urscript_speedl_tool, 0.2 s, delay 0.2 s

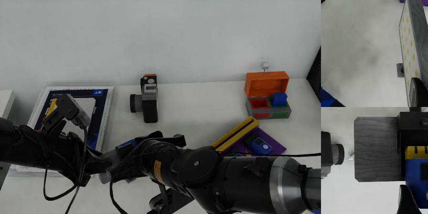R -75 425 284, -56 57 60, -80 -18 -57, 34. L -131 448 271, 64 74 23, 55 -23 -80, 14. Camera 581, -3 74 67, 100 4 0

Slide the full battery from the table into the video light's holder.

speedl(in_tool([0.033, -0.004, 0.020, 0.05, 0.04, 0.02]), a=5) # right
rq_move(198) # right
speedl(in_tool([0.000, -0.007, -0.002, 0.06, 0.01, -0.03]), a=5) # left
rq_move(255) # left
